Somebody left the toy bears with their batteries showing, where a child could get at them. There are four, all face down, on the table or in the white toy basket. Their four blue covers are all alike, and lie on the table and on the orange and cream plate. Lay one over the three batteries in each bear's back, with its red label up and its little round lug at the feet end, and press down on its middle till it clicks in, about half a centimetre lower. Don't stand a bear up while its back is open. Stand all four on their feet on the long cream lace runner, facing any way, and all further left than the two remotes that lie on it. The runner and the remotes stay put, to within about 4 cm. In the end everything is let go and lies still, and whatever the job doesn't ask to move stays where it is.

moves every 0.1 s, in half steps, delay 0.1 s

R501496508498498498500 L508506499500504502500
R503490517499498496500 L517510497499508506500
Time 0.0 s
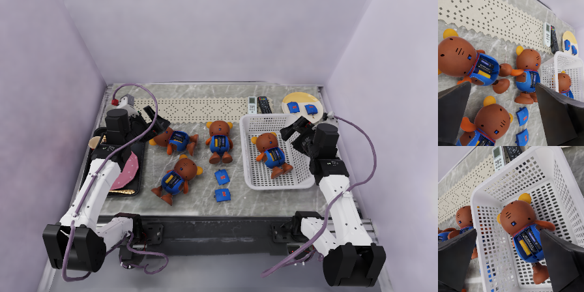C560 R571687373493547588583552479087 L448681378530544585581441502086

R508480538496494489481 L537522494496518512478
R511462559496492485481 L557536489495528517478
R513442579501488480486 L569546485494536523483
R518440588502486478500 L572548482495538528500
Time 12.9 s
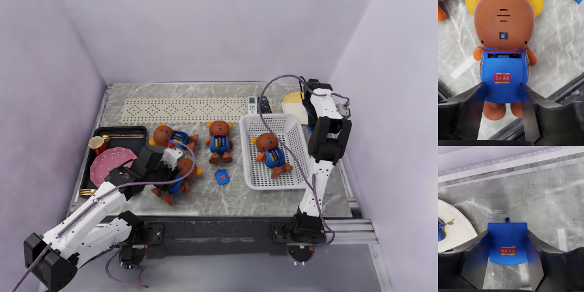C560 R618722403565575490482501402045 L458710338537579549577503437044

R525552458484524489500 L504494503
R523552459482516489500 L502494502
R520546463482510489500 L504494503
R516542464479506490500 L502494502
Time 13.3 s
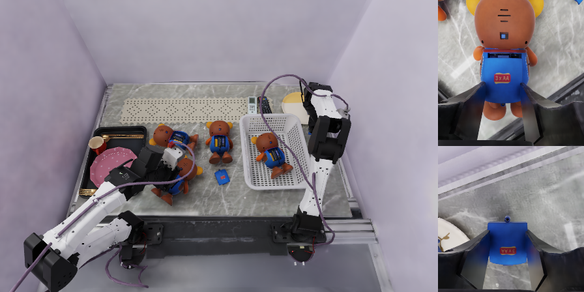C560 R619726401564575483471504404045 L458710338537579549578503437044

R516548464477504490500 L504494503
R516552462475502492500 L502496500
R516556462475500492500
R516550462477500492500
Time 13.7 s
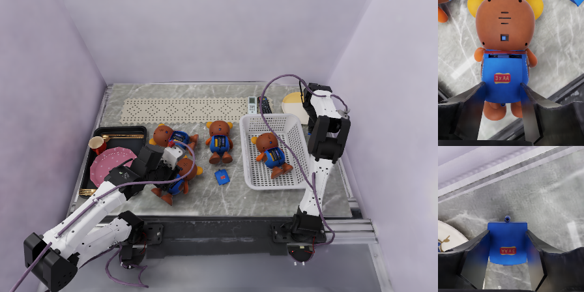C560 R619727401563575482468504405045 L458709339537578549578503437044

R516550464477500492500
R516546466477498490500
R515544468479498490500
R513542468477498490500
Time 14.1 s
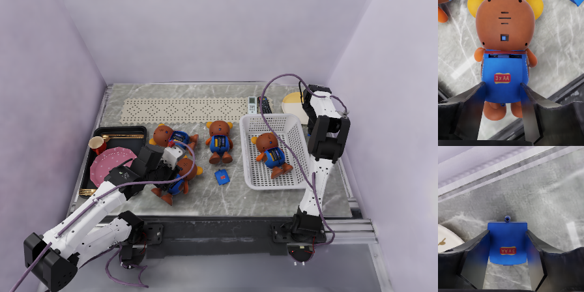C560 R619729401563575482468504405045 L458709339537578549578503437044

R514540466477498490500
R515536468477498490500
R515536468477498490500
R513532470479498492500
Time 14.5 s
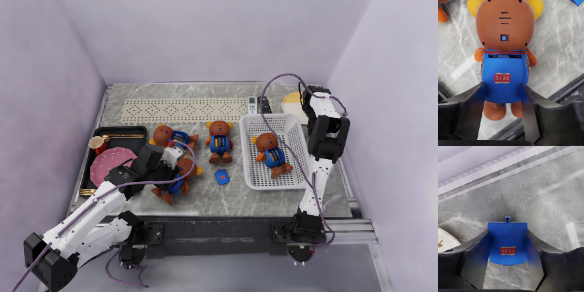C560 R620731400564574480468503405045 L458709339537578549578503437044

R510522475485498495500
R507504485490500496500
R503494492
R501494494
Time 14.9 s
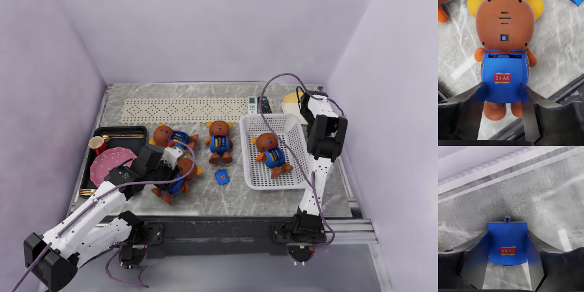C560 R621735397567571476469497405046 L458709339537578549578503437044

R500496498
R500496502
R499496506
R499496506
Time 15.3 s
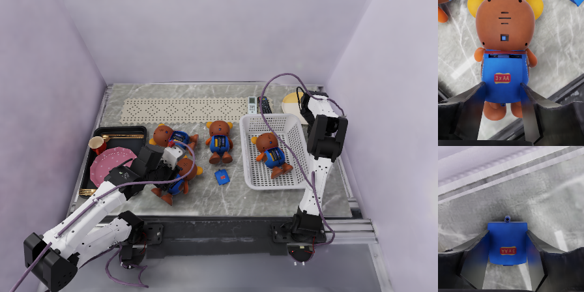C560 R621734396567570474468495405046 L458709339537578549578503437044

R499496508
R499496508
R499498508
R499500504
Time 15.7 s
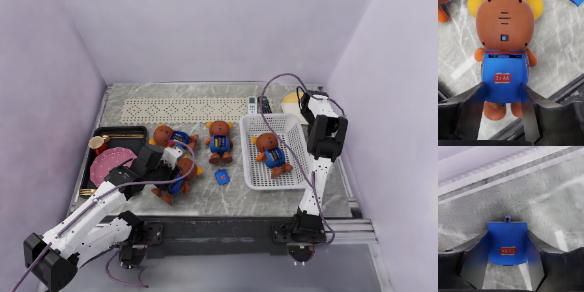C560 R621734396567570474468495405046 L458709339538578550578503437044

hold
hold
R498502502502500500522 L500506502
R498502502502500500522 L501512504502502502500
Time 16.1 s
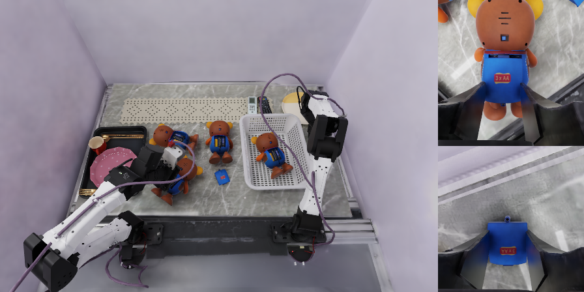C560 R621734396567570474468495405047 L458709339538578550578503437044

R498502502502500500519 L501516504
L501520504
R498494502 L499520504
R498488502 L498522502
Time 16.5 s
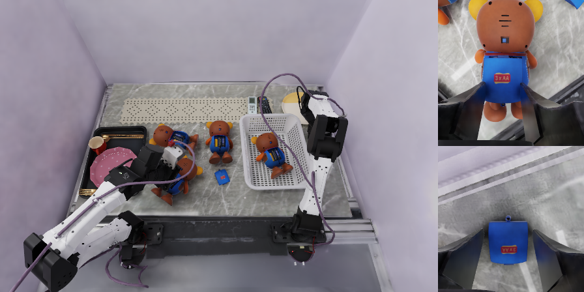C560 R621734396567570475468496405067 L458709339538578550578503437044

R496472499499498504500 L498520500
R496454497497494506500 L498520500
R491432494492486513500 L498520500
R488414488487476520500 L496518499
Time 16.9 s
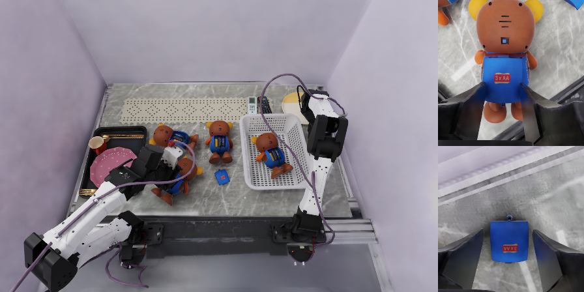C560 R621732397567570475469496405067 L458709339538577551578503437044

R483400481481466527500 L496516499
R480388474478460533500 L498510500
R476392472478456535500 L500506500
R475404469476452536500
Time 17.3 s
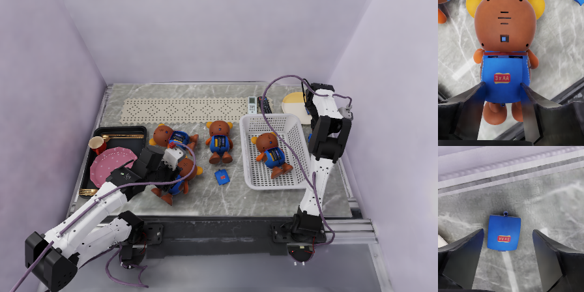C560 R621723396563574477482485403067 L458711339538578550577504436044

R473434467473450538500
R473456469471450540500
R476468474475450538500
R478470476477450539500
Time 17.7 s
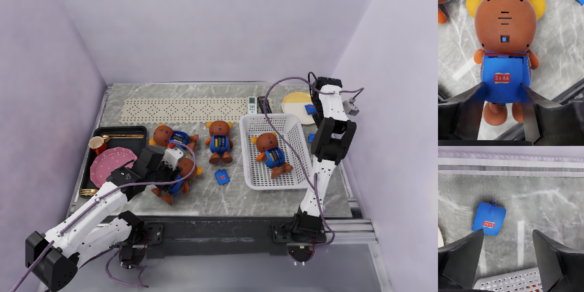C560 R618717393555581479505471404067 L458712339537578550577504436044

R479472480480448537500
R479470482482446537500
R480468485486446536500
R480466487488446536500
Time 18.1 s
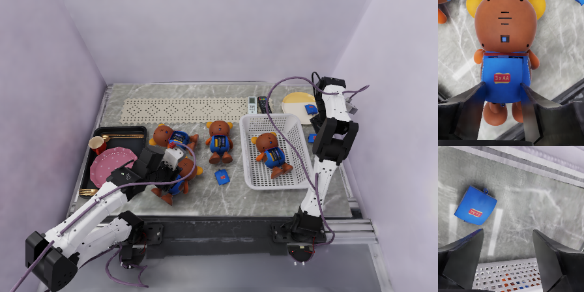C560 R617717390546586478530462413067 L458712339537578550577504436044

R484464489490444537500
R486462489492444537500
R485460491494444536500
R487460494496442536500
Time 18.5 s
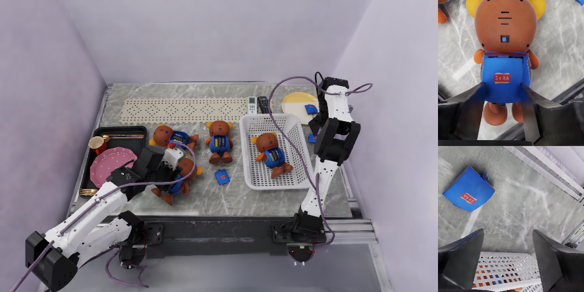C560 R616717387537591479555461426067 L458712339537578550577504436044

R487460496498442534500
R486460498500442535500
R488460498503440533500
R490460500505440533500
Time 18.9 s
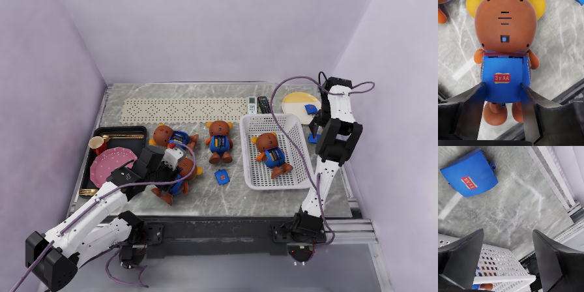C560 R616717386529594481574466442067 L458712339537578550577504436044

R491460503507440534500
R491460505509440532500
R491458507511440532500
R491460507513438533500
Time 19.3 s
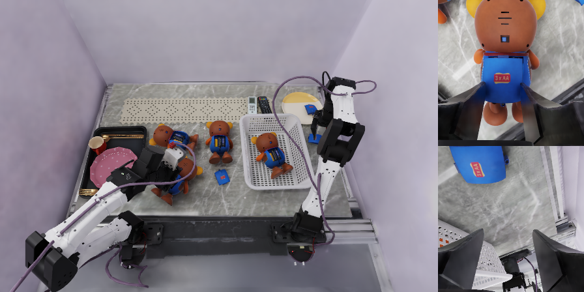C560 R616717385518597484591477466067 L458712339537578550577504436044

R490458511515438531500
R492458511515438531500
R492458513517438529500
R491458515520436528500
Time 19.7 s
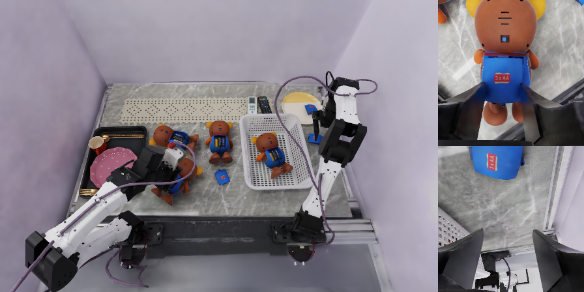C560 R616716386509599488599490491067 L458712339537578550577504436044

R491464515522436528500
R491462517524436528500
R491462519526438527500
R490464523526438527500
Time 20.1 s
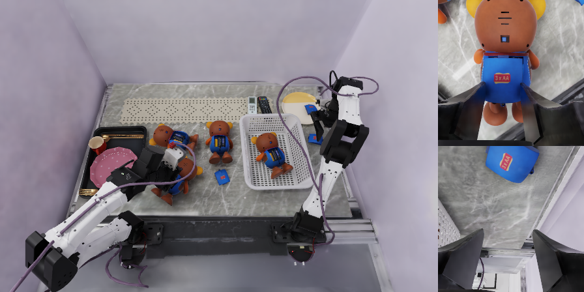C560 R617716387500600493599501517067 L458712339537578550577504436044

R488464524528436525500
R488464526530436525500
R487462530532436526500
R487460530535438524500
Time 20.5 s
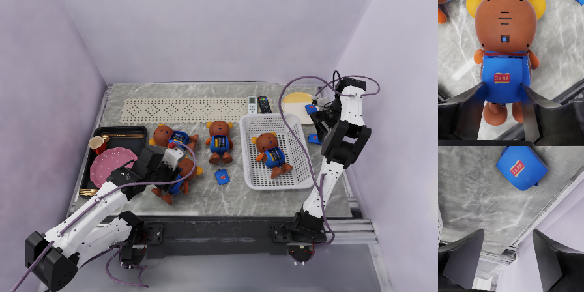C560 R618716388492600496592508539067 L458712339537578550577504436044

R486458534537438522500
R484458534537438522500
R484468538539438523500
R483476540541438523500
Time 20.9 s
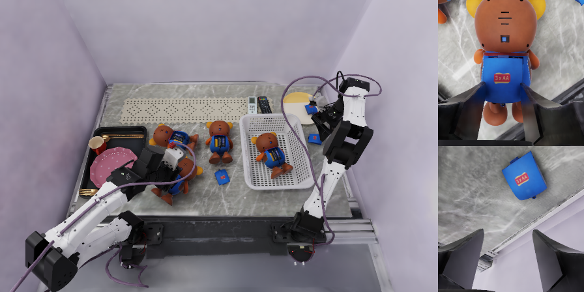C560 R618716390482598501575513565067 L458712339537578550577504436044

R483496542539440523500
R481512541537444522500
R478518535531452521500
R477520531527458521500
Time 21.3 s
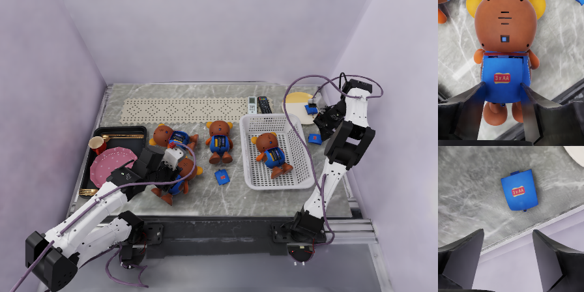C560 R618718394474596506556510582067 L458712339537578550577504436044

R477518529525466518500
R478520525521470518500
R478520523519474517500
R478516521517478517500
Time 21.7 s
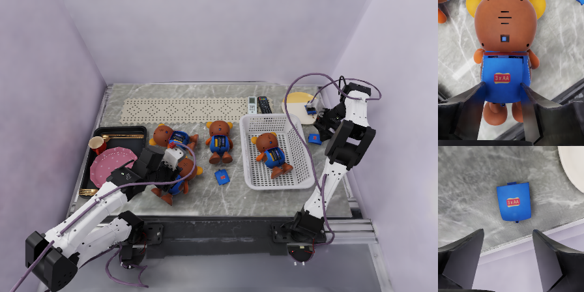C560 R618722396470595509543506590067 L458712339537578550577504436044

R479514519515482517500
R477518514513484518500
R478520512511484518500
R476524512511484518500
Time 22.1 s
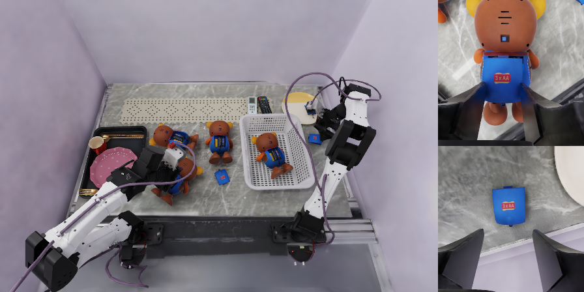C560 R618723398468594511536502593067 L458712339537578550577504436044

R476522510509488518500
R476518508508492515500
R478512509508494515500
R479510507506496515500
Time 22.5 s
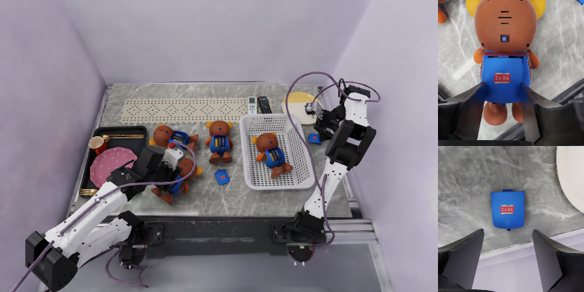C560 R618725398466593511532501595067 L458712339537578550577504436044

R479508507506496515500
R479508507506496515500
R481508505504496513500
R485506504502498511500
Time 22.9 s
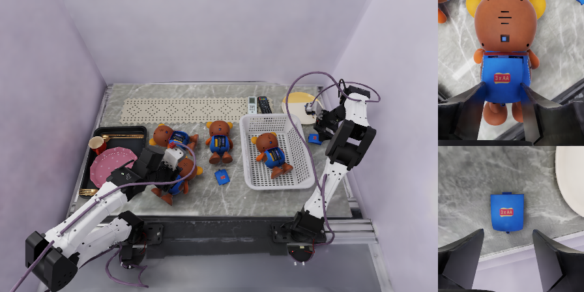C560 R617725399463592512531500595067 L458712339537578550577504436044

R489502502503500507500
R494500501
hold
R502492502
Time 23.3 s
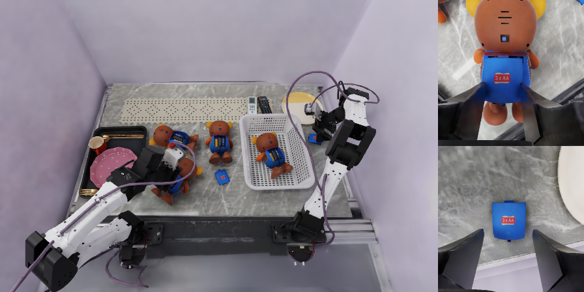C560 R615727399459590512531501595067 L458712339537578550577504436044

R503488505
R504488503
R504490503
R504490503
R504490503
R504490503
R504490503
R504490503
R504490503
R504490503
R504490503
R502492500
R502494500
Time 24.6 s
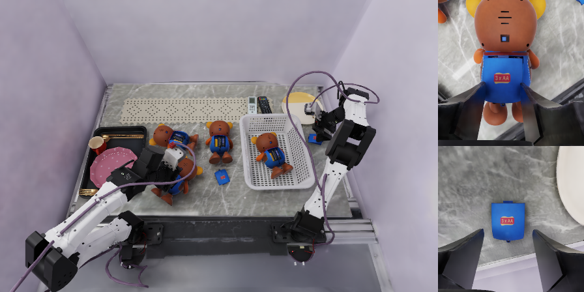C560 R615727399459590513531500595067 L458712339537578550577504436044

R500494498
R500496498
hold
hold
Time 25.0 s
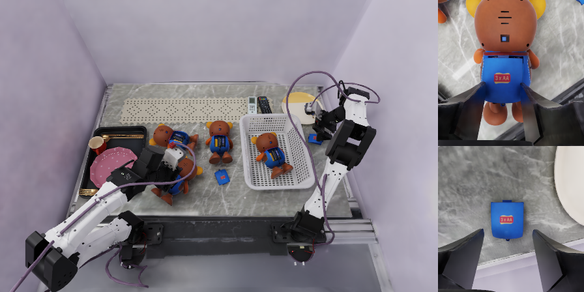C560 R615726400459590514531499595067 L458712339537578550577504436044

hold
R500504498
R500504498
R500510498 L500498500500500500514
R500518498 L500496502500500500514
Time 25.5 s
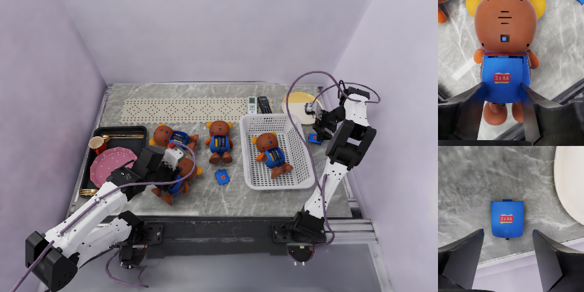C560 R615726399460591514531499595067 L458712339537578550577504436045

R502534498 L500490502500500500511
R503548496 L502482502
R503546494 L502482500
R503544494 L503476505493498505500
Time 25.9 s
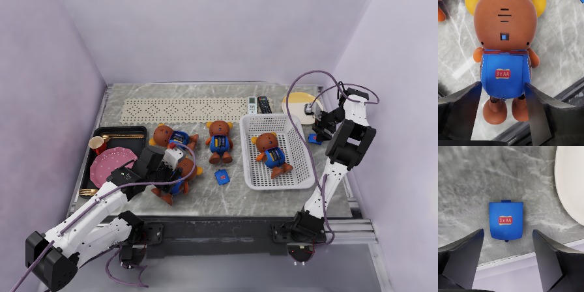C560 R615728399460591514531499595067 L458712339537579549577504436057

R504538499498502502500 L507468509486498510500
R503536496 L508470513477498518500
R501532494 L508478512470498523500
R499532492 L504490503463496528460
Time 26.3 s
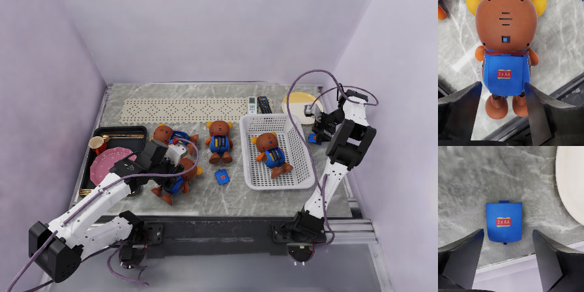C560 R616729400461591515531498595067 L458710340532585542577503436057

R497532491493500503500 L500492498461496530460
R497532491493500503500 L500488498460494532460
R496530489493500503500 L499490496458494532486
R495530491493500503500 L497492493456494533491
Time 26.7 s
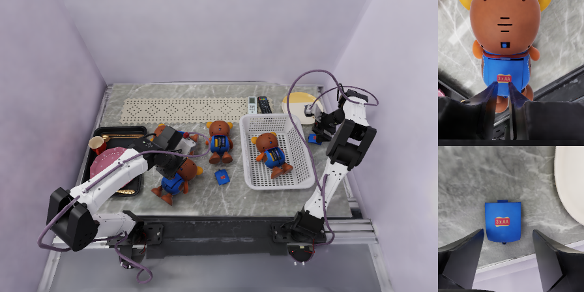C560 R616730400461591515531498595067 L460710342518595524577502436010

R497526491495500503500 L494492489456494533500
R498518498 L492494488460496532500
R500516498 L492496485465496529500
R498512498 L491498482476496520500
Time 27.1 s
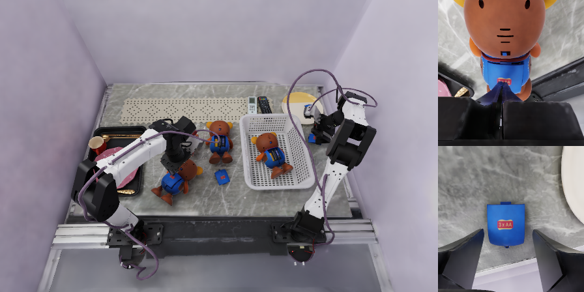C560 R616732399460591514532499595067 L461711343504600506578501437002

R498506500 L490498484486498514500
L492492487493498507500
L493490491495498505500
L495490493
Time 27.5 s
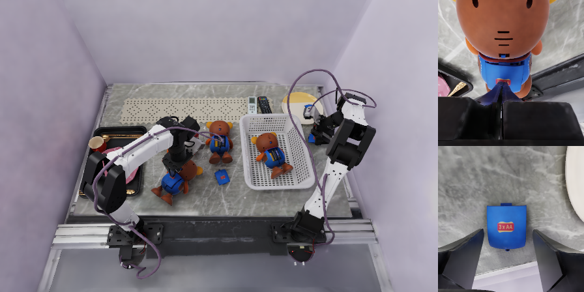C560 R616734399460591513532500595067 L460713342497600498578501437002

L495490493
L497490495
L497490495
L499490496
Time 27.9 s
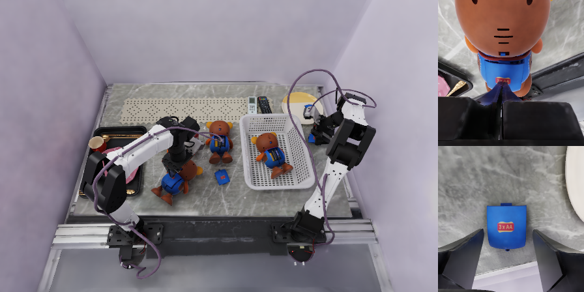C560 R616734399460591513532500595067 L460713342496600497578501437002

L498492498
L498496498
hold
hold
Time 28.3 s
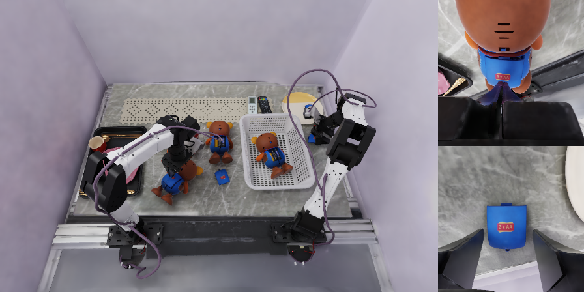C560 R616734399460591513532500595067 L460712341495600496578501438002

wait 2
L502510500500502498500
L502520498
L502534498
L501548496
L499558494
